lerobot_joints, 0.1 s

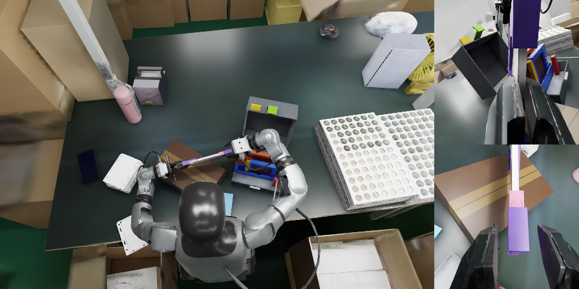R joints -67 -60 42 16 37 -5 75, 318 -71 224, 3 81 -58, 90 23 37, 33. L joints -31 42 -15 25 -46 -33 -75, 292 87 190, 17 -97 17, -91 -22 -36, 6. Camera -131 -30 1120, 47 0 -88, -5 -100 -2
{"right_j1.pos": -67.5, "right_j2.pos": -60.3, "right_j3.pos": 41.7, "right_j4.pos": 16.0, "right_j5.pos": 36.5, "right_j6.pos": -5.4, "right_j7.pos": 74.6, "right_grip.pos": 42, "left_j1.pos": -30.7, "left_j2.pos": 42.1, "left_j3.pos": -14.9, "left_j4.pos": 24.6, "left_j5.pos": -46.2, "left_j6.pos": -32.6, "left_j7.pos": -75.1, "left_grip.pos": 7}

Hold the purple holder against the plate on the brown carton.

{"right_j1.pos": -67.7, "right_j2.pos": -60.3, "right_j3.pos": 41.8, "right_j4.pos": 15.8, "right_j5.pos": 36.2, "right_j6.pos": -5.0, "right_j7.pos": 74.2, "right_grip.pos": 45, "left_j1.pos": -30.7, "left_j2.pos": 42.1, "left_j3.pos": -14.9, "left_j4.pos": 24.6, "left_j5.pos": -46.2, "left_j6.pos": -32.6, "left_j7.pos": -75.1, "left_grip.pos": 0}
